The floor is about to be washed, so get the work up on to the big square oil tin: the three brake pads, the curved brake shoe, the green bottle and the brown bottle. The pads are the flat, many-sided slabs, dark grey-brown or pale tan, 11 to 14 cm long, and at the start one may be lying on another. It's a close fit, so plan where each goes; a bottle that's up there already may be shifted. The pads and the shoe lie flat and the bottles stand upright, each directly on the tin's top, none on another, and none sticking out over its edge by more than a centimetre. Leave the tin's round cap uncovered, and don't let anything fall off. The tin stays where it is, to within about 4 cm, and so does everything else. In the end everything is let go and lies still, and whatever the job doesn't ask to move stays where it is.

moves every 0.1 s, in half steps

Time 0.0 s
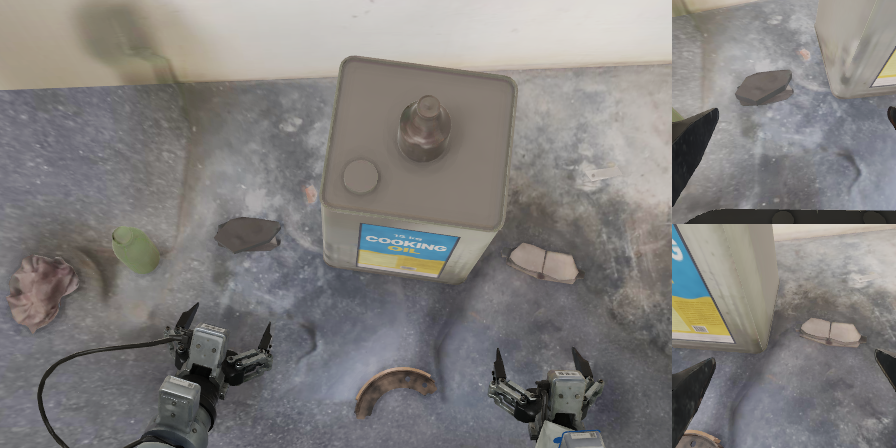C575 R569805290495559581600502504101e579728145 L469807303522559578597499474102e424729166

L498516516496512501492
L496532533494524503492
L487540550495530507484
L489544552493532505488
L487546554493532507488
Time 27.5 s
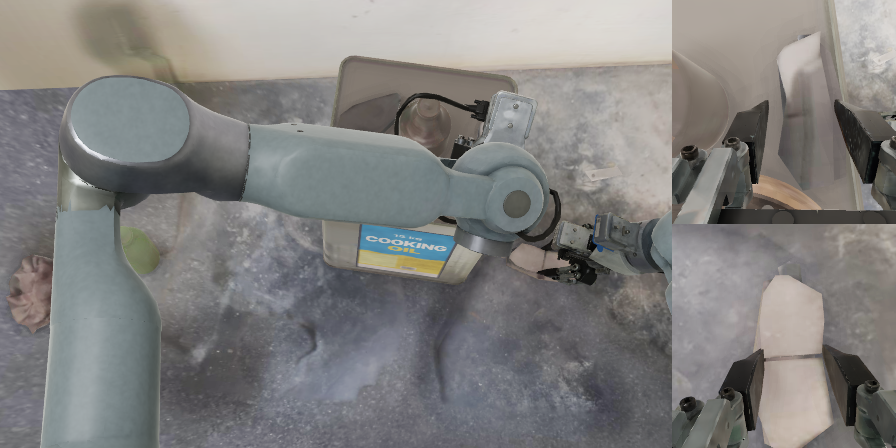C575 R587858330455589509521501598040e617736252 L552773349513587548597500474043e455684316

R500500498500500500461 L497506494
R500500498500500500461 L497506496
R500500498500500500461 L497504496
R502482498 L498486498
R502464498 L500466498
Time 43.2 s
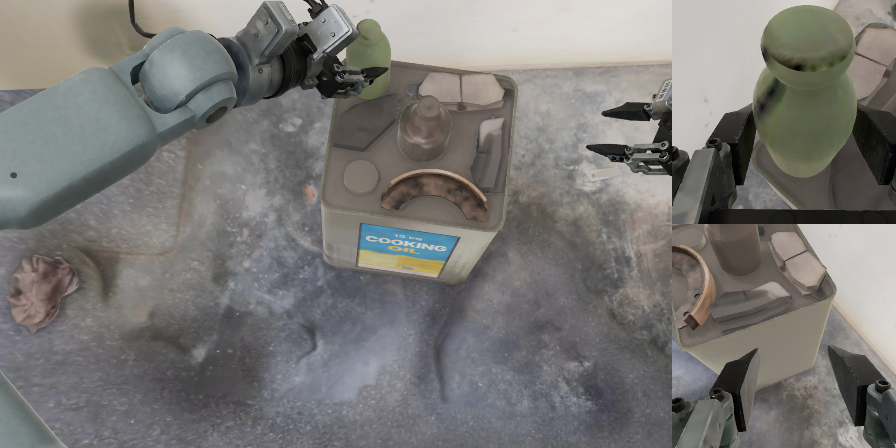C575 R581752345437572530543500590047e648686235 L516758376566563542553500415055e397689290

L500504500500500502514
L498502500500500502512
L500500498500500500510
L499504496
L499504496
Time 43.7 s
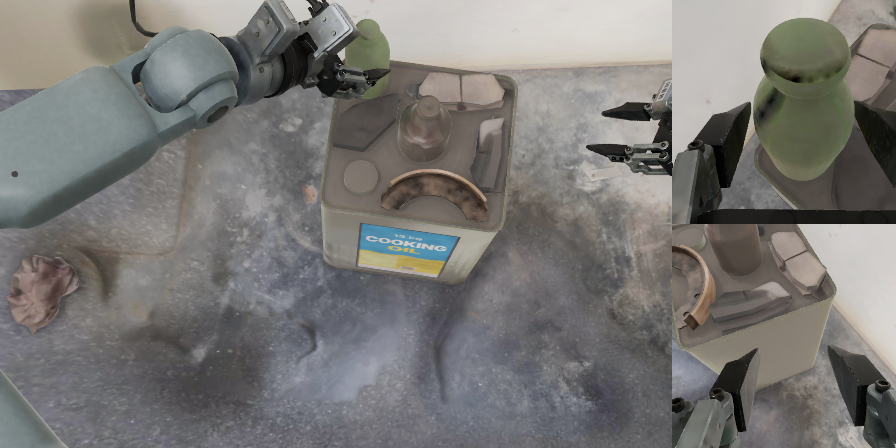C575 R581752345437572530543500590047e648686235 L516758376566562542553501415065e397688290

L499504496
L500504498
L489482493
L480460487
L472436484
L471424480
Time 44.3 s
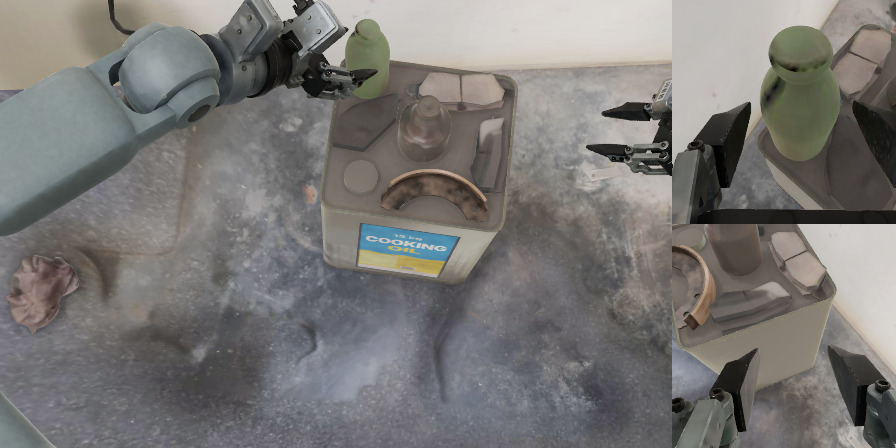C575 R581752345437572530543500590047e648686235 L511751373565563542554500416065e393685286

L464434485
L460448487
L458462492
L463466493e478474471
L469472494e483474476
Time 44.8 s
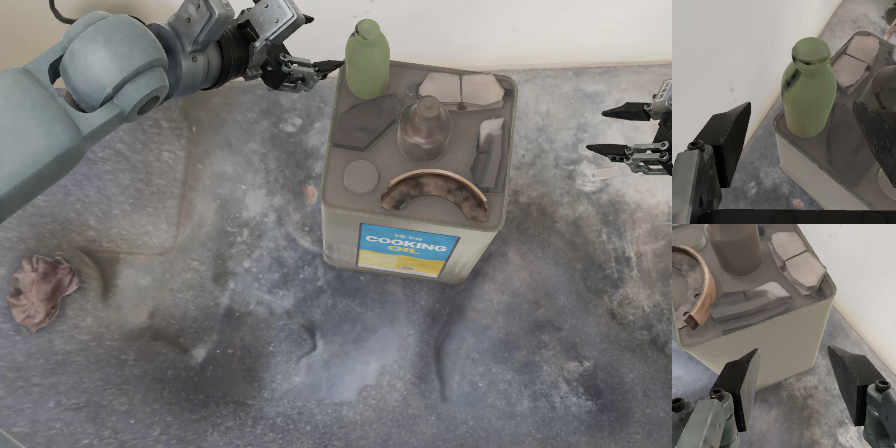C575 R581752345437572530543500590047e648686235 L501740371566563542554500416065e386680278

L473482494
L483490494
L487492496
L487492496
L486492498
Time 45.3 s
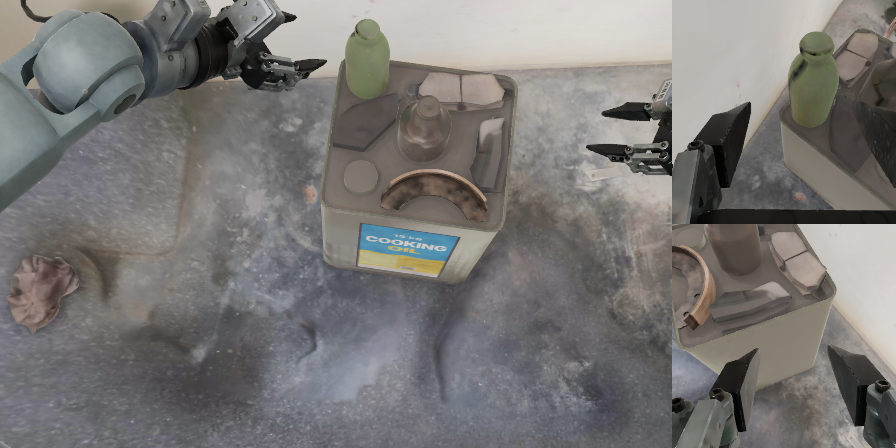C575 R581752345437572530543500590047e648686235 L496737370566563542554500416065e383678274

L490494499e497484494
L492496499e497482496
L490494497
L488494498
L494496499
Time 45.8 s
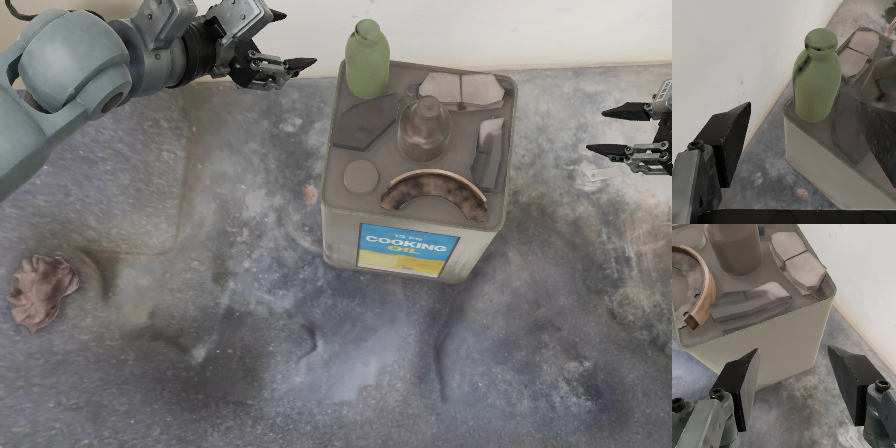C575 R581752345437572530543500590047e648686235 L494736369566563542554501416065e383676272

hold
hold
hold
hold
hold
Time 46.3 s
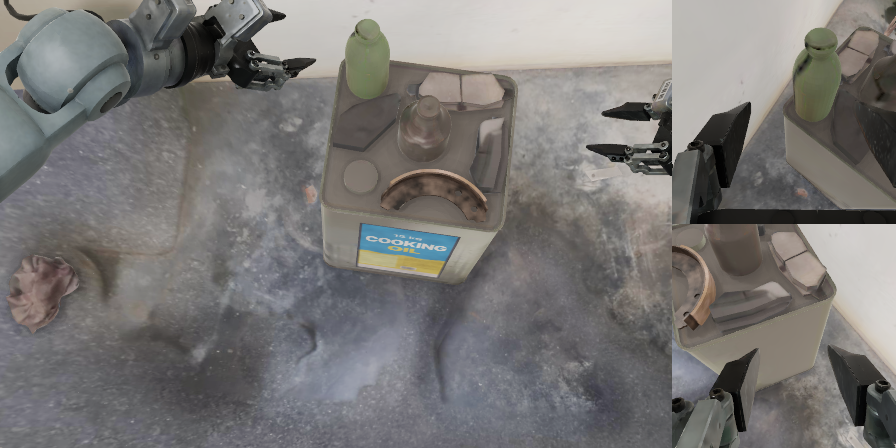C575 R581752345437572530543500590047e648686235 L494736369566563542553501415065e382676272

hold
hold
hold
hold
hold
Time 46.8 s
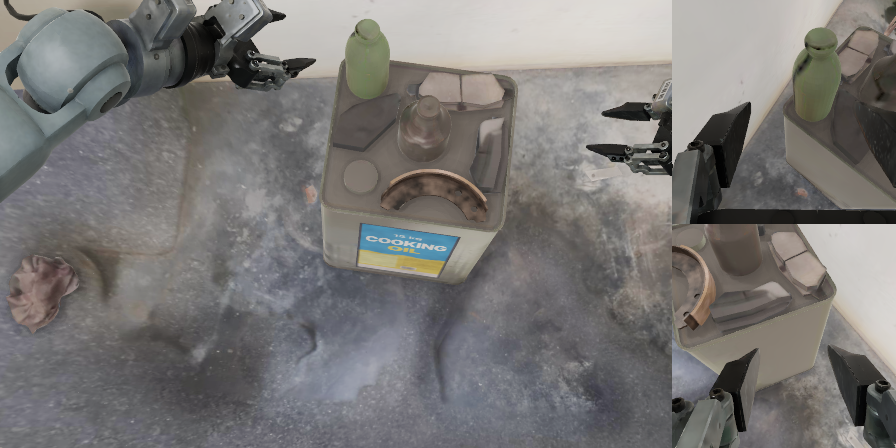C575 R581752345437572530543500590047e648686235 L494736369566563542553501415065e382676272

hold
hold
hold
hold
hold
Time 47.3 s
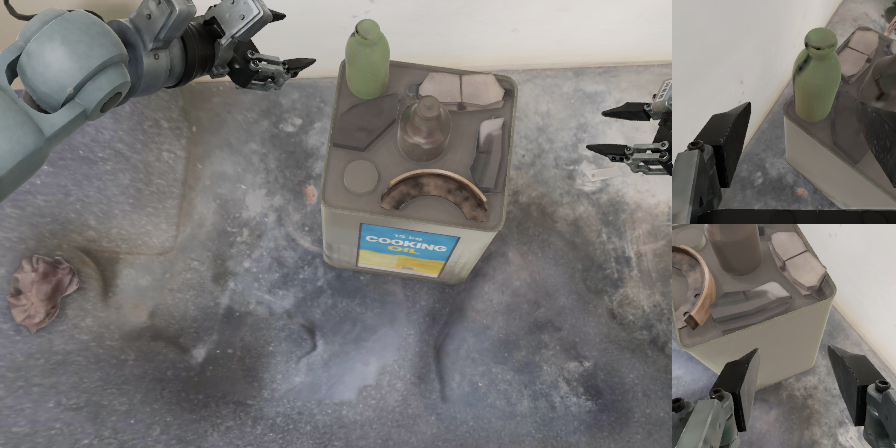C575 R581752345437572530543500590047e648686235 L494736369566563542553501415065e382676272

done
